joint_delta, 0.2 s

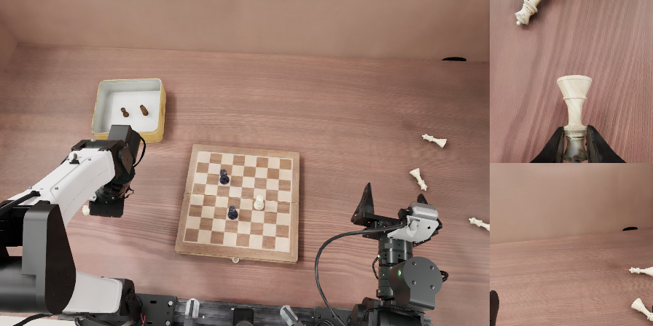R joints -8 0 1 -2 -3 3, 245 -281 188, 99 -12 -4, -12 -99 -7, 96. L joints 2 90 49 -56 -29 -97, 216 348 63, -13 49 -86, 99 16 -6, 16. Camera 2 -6 809, 42 3 -90, 7 -100 0

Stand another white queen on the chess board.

L498530578471695523484
